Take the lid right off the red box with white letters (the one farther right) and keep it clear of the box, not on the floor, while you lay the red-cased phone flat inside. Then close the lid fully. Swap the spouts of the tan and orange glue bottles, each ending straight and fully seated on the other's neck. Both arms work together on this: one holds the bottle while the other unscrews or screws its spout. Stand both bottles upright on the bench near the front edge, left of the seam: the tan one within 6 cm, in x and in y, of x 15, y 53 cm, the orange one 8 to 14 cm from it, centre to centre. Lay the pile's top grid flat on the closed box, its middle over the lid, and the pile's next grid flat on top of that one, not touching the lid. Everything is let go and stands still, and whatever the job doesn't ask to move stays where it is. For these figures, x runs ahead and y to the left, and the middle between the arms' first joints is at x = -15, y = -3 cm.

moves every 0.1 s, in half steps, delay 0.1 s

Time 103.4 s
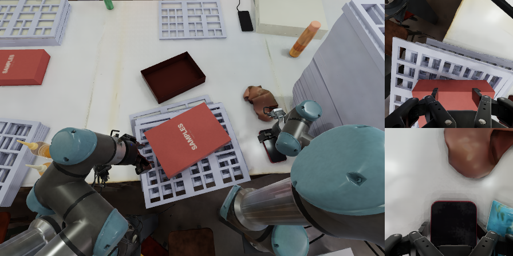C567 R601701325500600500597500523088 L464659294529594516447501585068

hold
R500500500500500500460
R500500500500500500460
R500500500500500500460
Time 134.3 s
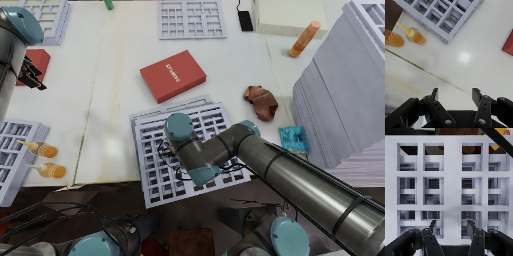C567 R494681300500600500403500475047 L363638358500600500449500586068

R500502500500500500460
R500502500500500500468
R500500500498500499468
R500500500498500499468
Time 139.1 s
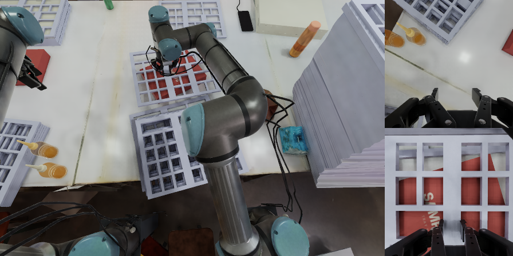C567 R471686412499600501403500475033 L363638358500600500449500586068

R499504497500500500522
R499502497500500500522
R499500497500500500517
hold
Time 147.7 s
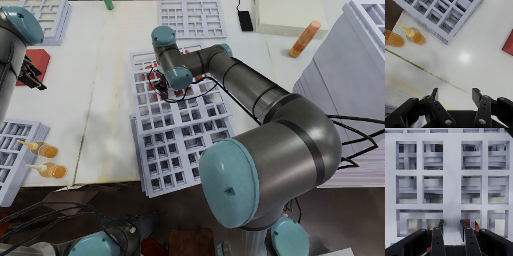C567 R479675379500600501403500475033 L363638358500600500449500586068

R456508702502500501490
R463514677
R468518652
R476520614
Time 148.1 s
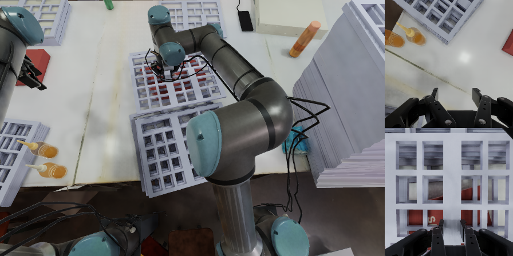C567 R474676400500600501403500475033 L363638358500600500449500586068

R483520585
R488514554
R494510532
R497504516
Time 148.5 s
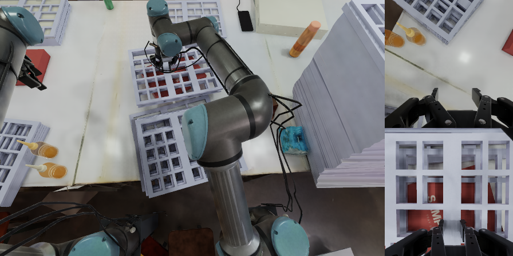C567 R472678412499600502403500475033 L363638358500600500449500586068

R498502508
R500500504
hold
hold
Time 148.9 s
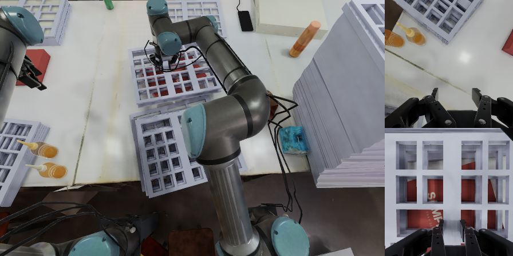C567 R471679412499600502403500475033 L363638358500600500449500586068

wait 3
R500504500
R500506500
R500514500
R498522499
R499528497
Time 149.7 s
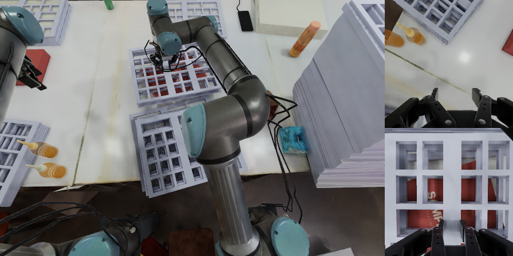C567 R471679413499600502403500475033 L363638358500600500449500586068

R499532497
R499530497
R498526499
R498518499
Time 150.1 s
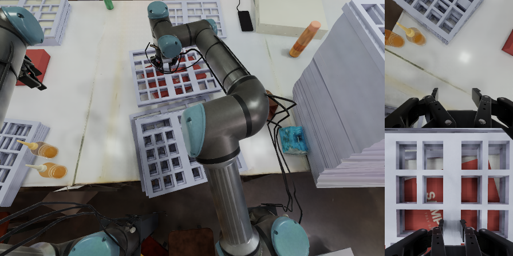C567 R472682413499600502403500475033 L363638358500600500449500586068

R498512499
R498508499500500500522
R499506497500500500522
R499504497500500500522
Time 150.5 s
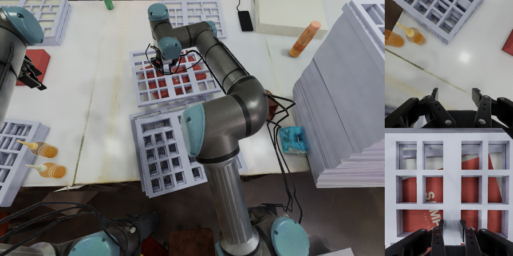C567 R471684413499600502403500475033 L363638358500600500449500586068

R499502497500500500522
R498500499500500500517
hold
hold
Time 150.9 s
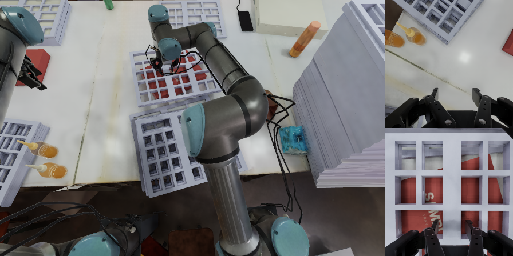C567 R471685412500600502403500475055 L363638358500600500449500586068

hold
R502486501
R502476501
R503448497
R505422494
R513398477
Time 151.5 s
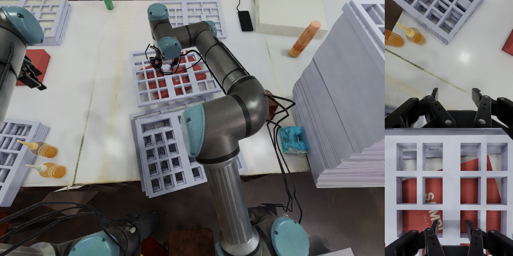C567 R471682412500600501403500475055 L363638358500600500449500586068

R520384461
R524384452
R528390444
R524412452
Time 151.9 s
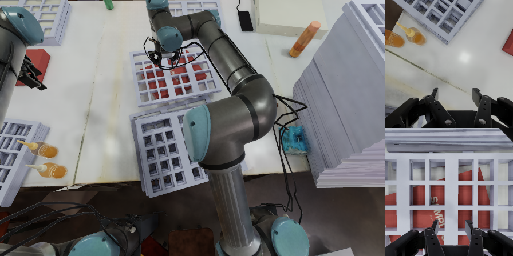C567 R473670409499600502403500475055 L363638358500600500449500586068

R520430461
R514454474
R509472484
R506484492
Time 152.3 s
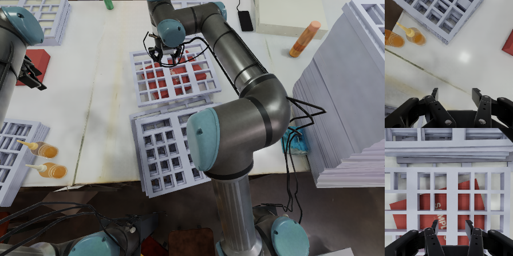C567 R475661403499600502403500475055 L363638358500600500449500586068

R506492496
R505494498
R504496500
R503496499
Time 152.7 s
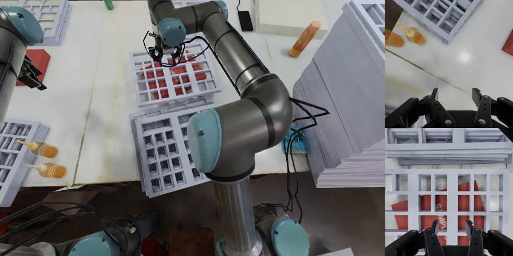C567 R476660403499600502403500475055 L363638358500600500449500586068

hold
hold
hold
hold
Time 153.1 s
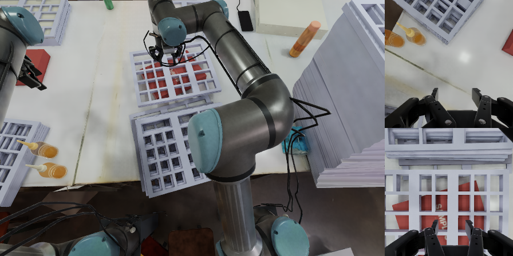C567 R476659403499600502403500475055 L363638358500600500449500586068

hold
hold
hold
hold
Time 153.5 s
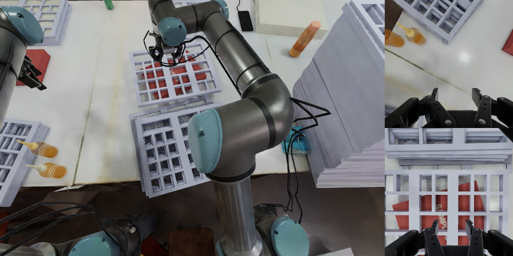C567 R476659403499600502403500475055 L363638358500600500449500586068

hold
hold
hold
hold
